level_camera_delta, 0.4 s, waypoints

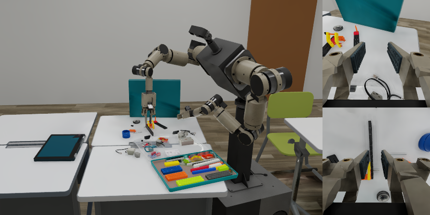R -81 758 1823, -3 100 -6, -94 -5 -33, 21. L 128 733 1837, -35 46 82, 92 0 39, 38. Camera 833, 0 34 94, 100 0 0

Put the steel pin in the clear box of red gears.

R500500500500500500502 L504498499500501499501
